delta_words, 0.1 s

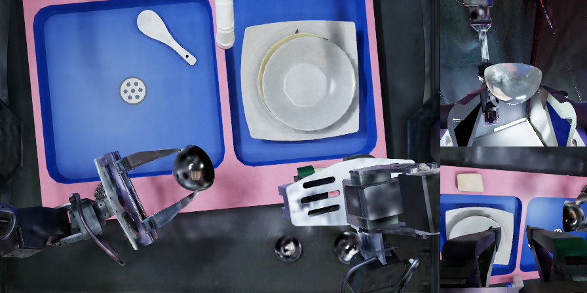R 124 565 -48, -21 98 -3, -96 -21 -17, 28. L -51 663 -46, 90 -17 40, -40 2 92, 61. Camera 859, 1 100 -1, 100 -1 0

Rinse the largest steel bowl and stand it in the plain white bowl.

R left 4 down 3 near 2 ccw 1 close 1 L right 16 up 14 away 26 tipaway 4 tipright 7 close 5
